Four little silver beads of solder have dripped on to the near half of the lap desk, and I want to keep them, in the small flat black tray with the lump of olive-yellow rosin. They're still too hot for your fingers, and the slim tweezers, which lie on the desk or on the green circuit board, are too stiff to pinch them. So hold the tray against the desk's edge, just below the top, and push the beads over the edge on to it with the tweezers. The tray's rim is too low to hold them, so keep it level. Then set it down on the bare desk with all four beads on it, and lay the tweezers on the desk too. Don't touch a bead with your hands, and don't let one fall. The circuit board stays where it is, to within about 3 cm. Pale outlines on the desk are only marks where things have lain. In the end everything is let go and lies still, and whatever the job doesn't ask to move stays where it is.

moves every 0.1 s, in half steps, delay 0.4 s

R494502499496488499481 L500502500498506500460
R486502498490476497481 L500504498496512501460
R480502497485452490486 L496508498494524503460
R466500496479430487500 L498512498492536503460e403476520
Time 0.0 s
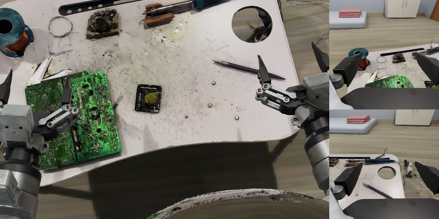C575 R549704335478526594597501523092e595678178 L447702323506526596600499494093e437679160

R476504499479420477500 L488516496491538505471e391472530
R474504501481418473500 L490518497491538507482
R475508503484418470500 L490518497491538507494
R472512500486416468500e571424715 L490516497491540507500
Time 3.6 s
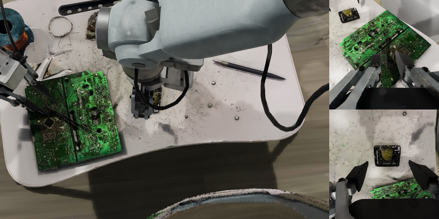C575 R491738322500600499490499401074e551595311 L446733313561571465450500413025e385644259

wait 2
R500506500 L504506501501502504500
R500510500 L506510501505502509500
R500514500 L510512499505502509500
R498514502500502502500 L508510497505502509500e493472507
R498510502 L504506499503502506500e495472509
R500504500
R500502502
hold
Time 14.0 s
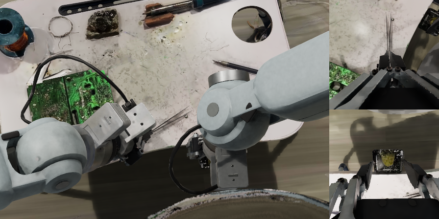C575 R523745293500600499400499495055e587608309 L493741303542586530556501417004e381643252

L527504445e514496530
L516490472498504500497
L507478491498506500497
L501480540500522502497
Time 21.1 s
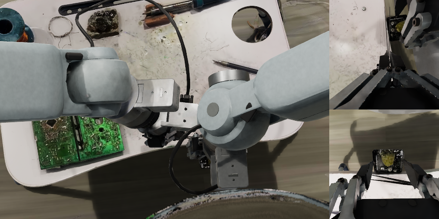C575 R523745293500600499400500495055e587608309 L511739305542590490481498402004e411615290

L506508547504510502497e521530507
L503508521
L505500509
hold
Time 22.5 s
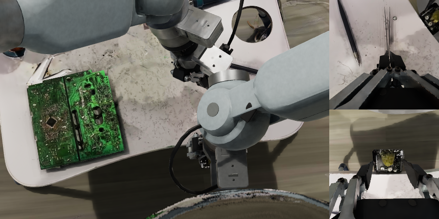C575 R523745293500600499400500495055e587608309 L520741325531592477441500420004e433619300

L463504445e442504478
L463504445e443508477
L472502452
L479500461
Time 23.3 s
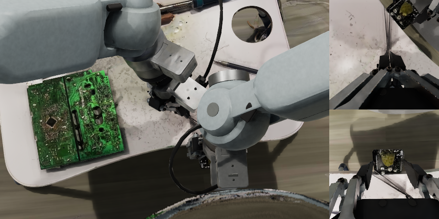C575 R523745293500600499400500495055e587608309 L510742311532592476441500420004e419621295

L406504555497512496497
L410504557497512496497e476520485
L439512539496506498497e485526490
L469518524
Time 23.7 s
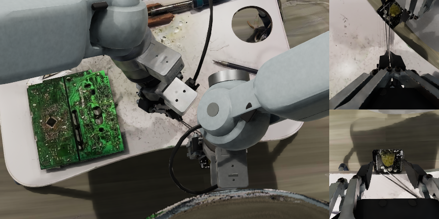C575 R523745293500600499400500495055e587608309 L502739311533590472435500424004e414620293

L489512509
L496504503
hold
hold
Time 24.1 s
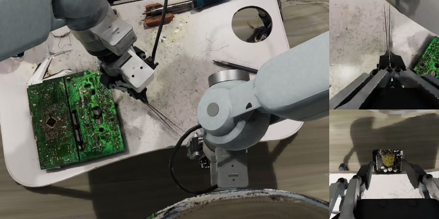C575 R523745293500600499400500495055e587608309 L489741318533589468431500428004e411622291

hold
R501498494 L500504500
R501494490 L500508500
R502484488 L498510500
R502476486 L498512500
R500474498 L500508502
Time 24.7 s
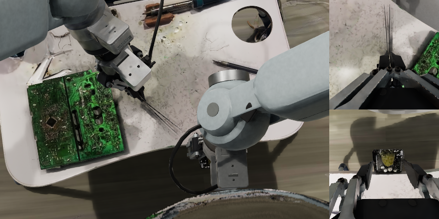C575 R523745293500600499400499495055e587608309 L489741319533589468431500428004e411623290

R501474508
R500484530
R500496546
R499502552
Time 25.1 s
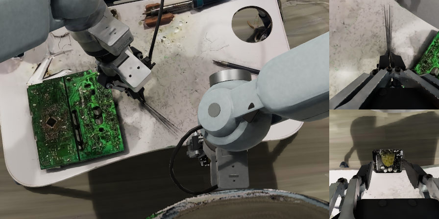C575 R522741294499600500400499495055e588605309 L489743319533589468431500428004e412624291

R499502552e508508497
R498506544e508512499
R500510534
R500514512
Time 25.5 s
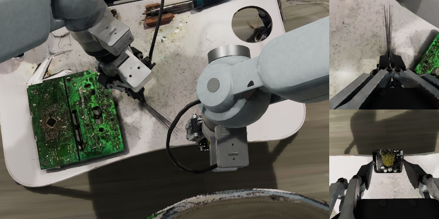C575 R522739304499600500400499494055e589603308 L489743319533589468431500428004e412624291

R500518498
R502514486
R504508484
R504506484
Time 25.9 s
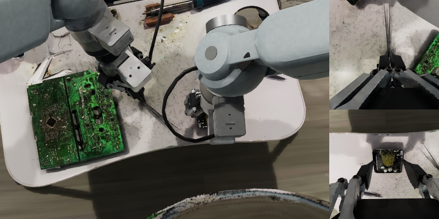C575 R521740313499600501400499495055e589605308 L488743319533589468431500428004e412624291

R504506484
R504504486
R504502488
R504502488
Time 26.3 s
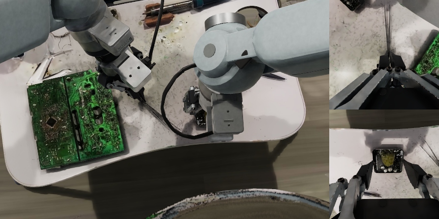C575 R521742313499600500400499495055e589606309 L489743319533589468431500428004e412624291

R502502488
R502502488
R504502488
R504502488
R502502488
R502502488
R504502488
R504502488
R504502488
R504502488
R504502488
R501502490
R501502494
R501502496
hold
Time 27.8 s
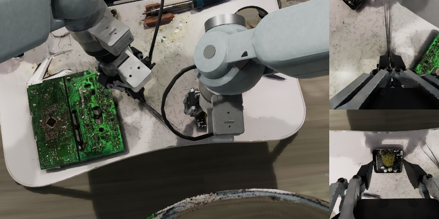C575 R521742313499600500400499495055e589606309 L489743319533589468431500428004e412624291

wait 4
R500504500
R500506500
R500508502
R499508504
R499508504
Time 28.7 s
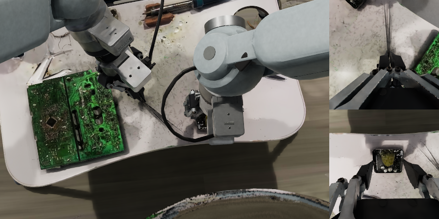C575 R521742312500600499400499495055e589606309 L489743319533589468431500428004e412624291

R499508504
R499508506
R500500500
hold
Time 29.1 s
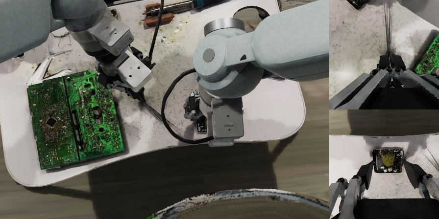C575 R521744311500600499400500494055e588607309 L489743319533589468431500428004e412624291

hold
hold
R500500502500500500517 L500498500500500500517
R500500502500500500517 L500498500500500500517
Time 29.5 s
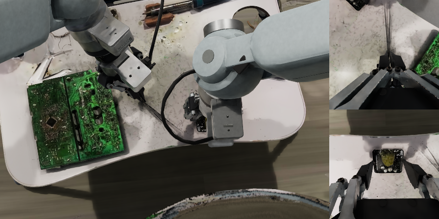C575 R521744311500600499400500494055e588607309 L489743319533589468431500428004e412624291

R500500502500500500513 L500498500500500500514
R500500502500500500505 L500498500500500500505
hold
hold
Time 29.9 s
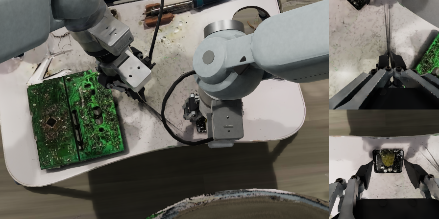C575 R521744311500600499400500494067e588607309 L489743319533589468431500428015e412624291

hold
R500484502 L498480500
R500466502 L498462500
R510430503 L484430502
R520404503 L470408496
R520418505 L470424500
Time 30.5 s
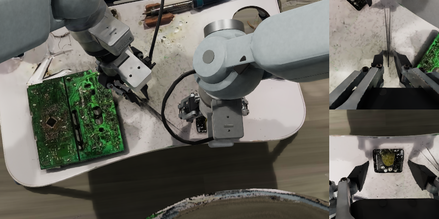C575 R522743311500600498400500495071e589605308 L488742319533589468431500428019e410622290

R514444504e542476475 L480450497e469482478
R508474499e526494487 L491480495e481500488
R498490500 L498494500
R496496499
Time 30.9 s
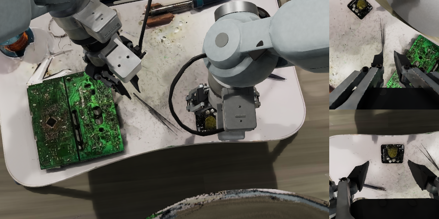C575 R525729312500600499400500495071e595598305 L484727319534589468431500427019e405616287

R496496499
R496496499
hold
hold
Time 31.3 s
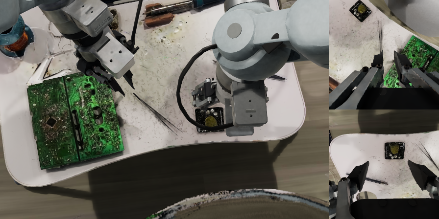C575 R527726312500600498400500495071e598596303 L482724319534589468431500428019e403614285

hold
hold
hold
hold
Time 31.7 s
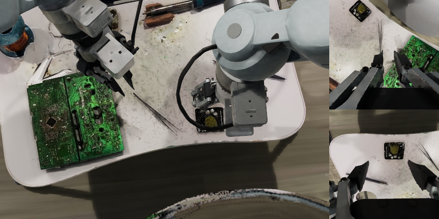C575 R527725312500600499400500494071e598596303 L482724318533589468431500428019e403614285

hold
hold
hold
hold
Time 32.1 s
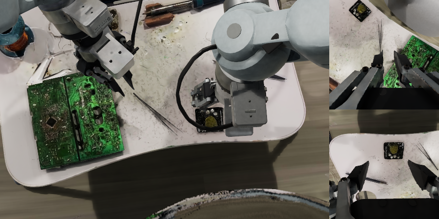C575 R526725312500600499400500494071e598596303 L482724318533589468431500428019e403614285

hold
hold
hold
hold
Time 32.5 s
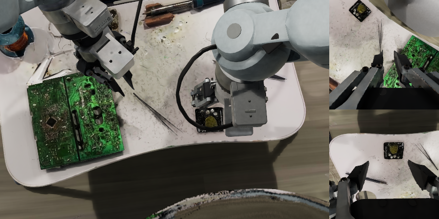C575 R526725312500600499400500494071e598596303 L482724318533589468431500428019e403614285

done
